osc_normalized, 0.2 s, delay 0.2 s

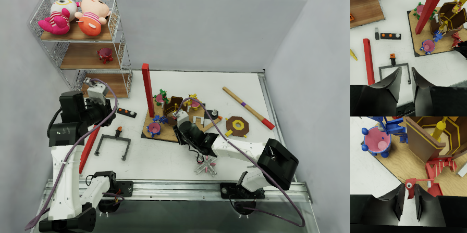R 250 -7 90, 65 46 -60, 57 -82 0, 18. L 235 273 294, 76 -30 -57, -30 -95 10, 20. Camera -160 31 953, 51 -2 -86, 1 -100 3

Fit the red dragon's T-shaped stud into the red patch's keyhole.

[0.001, -0.007, 0.027, 0.098, 0.079, 0.002, 1.00, 0.000, 0.000, 0.000, 0.000, 0.000, 0.000, 0.55]
